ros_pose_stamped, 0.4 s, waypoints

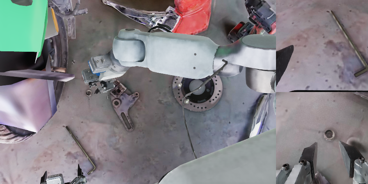R 430 110 61, 0 46 -89, 100 2 1, 33. L 211 283 101, 70 -11 -71, -15 -99 0, 100. Camera 117 67 1201, 21 -8 -97, -35 -94 0
right_pose: {position: {x: 0.4300, y: 0.1095, z: 0.0611}, orientation: {x: -0.680, y: -0.693, z: -0.169, w: 0.169}}
right_gripper: {position: 0.0332}
left_pose: {position: {x: 0.2106, y: 0.2831, z: 0.1014}, orientation: {x: 0.921, y: -0.069, z: 0.381, w: 0.031}}
left_gripper: {position: 0.1005}

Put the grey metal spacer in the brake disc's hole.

right_pose: {position: {x: 0.4352, y: 0.1318, z: 0.0139}, orientation: {x: -0.695, y: -0.676, z: -0.174, w: 0.171}}
right_gripper: {position: 0.0327}
left_pose: {position: {x: 0.2108, y: 0.2831, z: 0.1014}, orientation: {x: 0.921, y: -0.069, z: 0.381, w: 0.031}}
left_gripper: {position: 0.1014}
